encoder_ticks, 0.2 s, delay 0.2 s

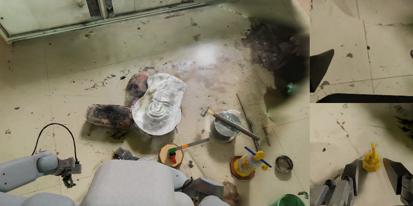R joints -42 81 -47 64 31 -16 7, 376 189 27, 40 58 -71, 82 -57 0, 37. L joints -1 -7 89 -106 -18 19 26, 227 363 135, 4 -17 -98, -99 -17 -1, 101. Camera -7 -37 1476, 45 1 -89, 5 -100 2
1574,2968,1515,2775,2402,1869,2126,37,2036,1964,3064,838,1841,2268,2345,101

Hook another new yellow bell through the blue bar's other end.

1579,2989,1513,2736,2401,1881,2120,0,2036,1964,3064,838,1841,2268,2345,101
